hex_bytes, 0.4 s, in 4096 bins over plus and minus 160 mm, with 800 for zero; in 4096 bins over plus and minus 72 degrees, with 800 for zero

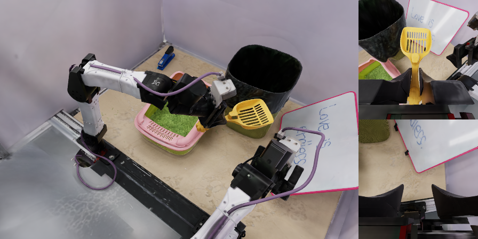R 283 732 362, 57 67 48, 73 -14 -67, 79. L 135 634 524, 87 42 25, 26 2 -96, 22. Camera 938, 0 78 63, 100 0 0

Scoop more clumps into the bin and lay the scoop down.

8298DA8067BB7AE8CE1F25CA8D387F8067ED803FFA
